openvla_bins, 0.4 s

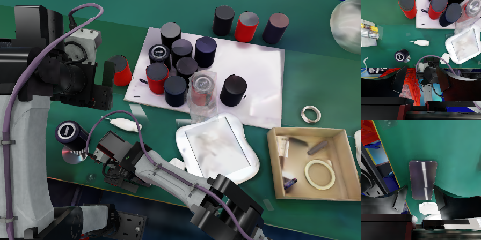R -147 175 771, -34 31 89, 31 -86 41, 77. L -210 -51 557, 9 -8 99, 98 18 -7, 87. Camera 797, 0 -39 -92

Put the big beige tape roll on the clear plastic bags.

181 116 84 135 137 168 182 128 128 128 128 128 128 255
